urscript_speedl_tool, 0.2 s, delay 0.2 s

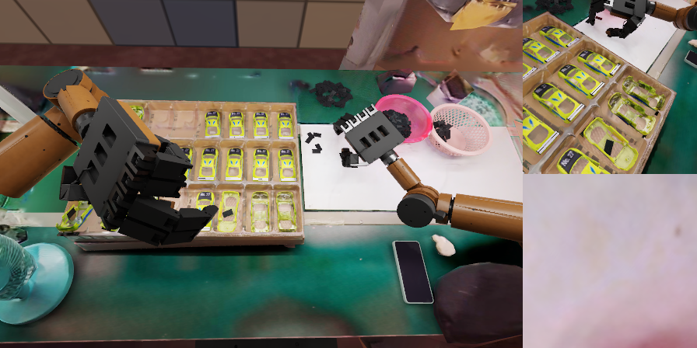R 321 755 472, 3 96 26, -5 26 -96, 63, tips -96 -76 147, -113 -136 153, -89 -155 152, -37 -90 43, -19 -109 34. L -126 419 122, 49 87 2, 85 -47 -24, 67, tips -95 70 152, -115 139 154, -91 159 152, -37 90 43, -19 109 34. Camera 776, 2 91 41, 100 -3 0

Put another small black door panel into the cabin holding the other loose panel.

speedl(in_tool([0.009, 0.055, -0.014, -0.02, 0.04, 0.03]), a=5) # right
rq_move(149) # right
set_thumb([0.000, 0.000, 0.000]) # right
set_index([0.000, 0.000, 0.000]) # right
set_middle([0.000, 0.000, 0.000]) # right
set_ring([0.000, 0.000, 0.000]) # right
set_little([0.000, 0.000, 0.000]) # right
speedl(in_tool([0.000, 0.000, 0.000, 0.00, 0.00, 0.00]), a=5) # left
rq_move(143) # left
set_thumb([0.000, 0.000, 0.000]) # left
set_index([0.000, 0.000, 0.000]) # left
set_middle([0.000, 0.000, 0.000]) # left
set_ring([0.000, 0.000, 0.000]) # left
set_little([0.000, 0.000, 0.000]) # left
